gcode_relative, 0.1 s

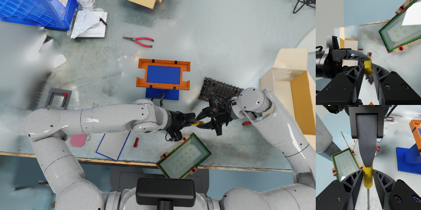R 310 -143 170, -16 64 -75, 98 19 -5, 22. L 306 -116 186, 12 -73 -67, -17 65 -74, 22. Camera 99 18 1038, 31 2 -95, 5 -100 0

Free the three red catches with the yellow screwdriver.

T1 G91 G1 X-0.2 Y0.0 Z0.4 A0.0 B0.0 C0.0 S35.4
T2 G91 G1 X0.0 Y0.0 Z0.0 A-0.2 B0.0 C0.0 S0.0
